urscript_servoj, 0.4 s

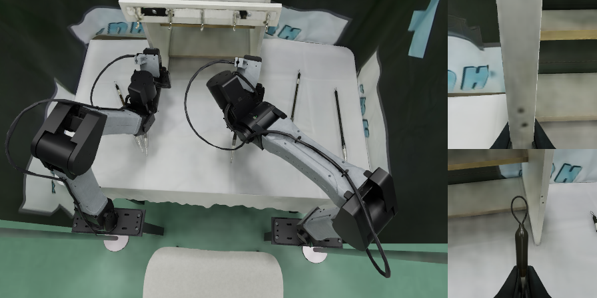R joints 46 89 72 -28 41 34, 363 -80 231, 85 -6 -53, -9 -100 -3, 6. L joints -19 110 46 54 -20 -3, 493 191 134, 99 2 -16, 2 -100 -1, 12. Camera -46 -47 871, 32 1 -95, 6 -100 1
servoj([0.8044, 1.5493, 1.2651, -0.4884, 0.7079, 0.5970]) # right
rq_move(239) # right
servoj([-0.3335, 1.9142, 0.8092, 0.9355, -0.3503, -0.0531]) # left
rq_move(224) # left

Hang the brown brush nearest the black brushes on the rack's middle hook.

servoj([0.9259, 1.5453, 1.2137, -0.1600, 0.9105, 0.4501]) # right
rq_move(255) # right
rq_move(241) # left
